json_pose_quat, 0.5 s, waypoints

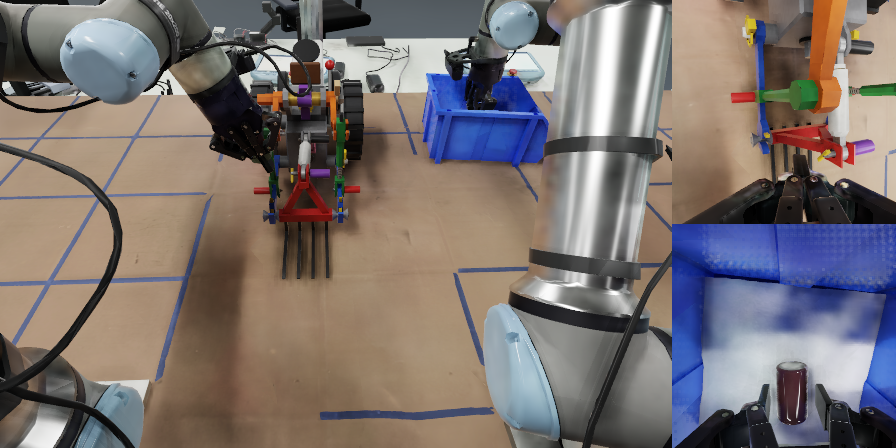R 744 -401 58, 0 -1 -100, 100 2 0, 45. L 420 80 172, 8 -38 -92, -5 -93 38, 0. Camera -127 -1 562, 71 -5 -70, -5 -100 1
{"right": {"position": [0.744, -0.401, 0.058], "rotation": [0.003, 0.699, 0.715, -0.003], "gripper": 0.045}, "left": {"position": [0.420, 0.080, 0.172], "rotation": [0.193, 0.980, -0.020, 0.042], "gripper": 0.000}}

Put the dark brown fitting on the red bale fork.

{"right": {"position": [0.744, -0.402, 0.058], "rotation": [0.002, 0.699, 0.715, -0.005], "gripper": 0.000}, "left": {"position": [0.419, 0.080, 0.172], "rotation": [0.191, 0.981, -0.017, 0.039]}}
